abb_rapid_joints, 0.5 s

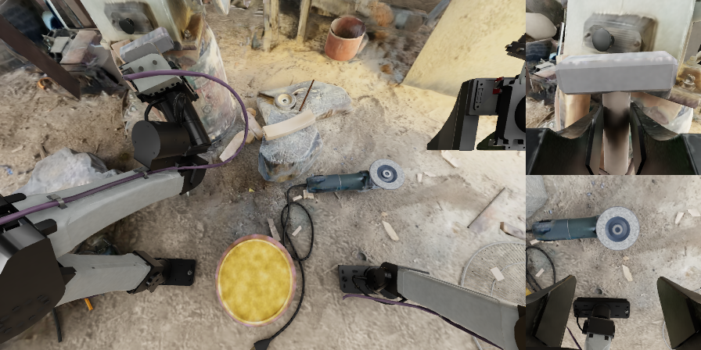R joints -10 85 108 -86 -5 -10, 276 -351 320, 47 0 -88, 1 -100 0, 87. L joints -30 95 51 83 -53 27, 427 232 347, 80 46 38, 46 -88 9, 26. Camera 94 3 612, 35 3 -94, 3 -100 -2
T_ROB_R: MoveAbsJ [-10.3,84.8,108.4,-85.9,-4.9,-9.9], vmax, fine, tool0;
T_ROB_R: g_MoveTo 87.0;
T_ROB_L: MoveAbsJ [-29.9,95.4,51.2,82.9,-53.0,26.9], vmax, fine, tool0;
T_ROB_L: g_MoveTo 26.1;

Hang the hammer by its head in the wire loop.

T_ROB_L: MoveAbsJ [-31.4,99.5,49.4,83.5,-56.8,28.5], vmax, fine, tool0;
T_ROB_L: g_MoveTo 0.5;
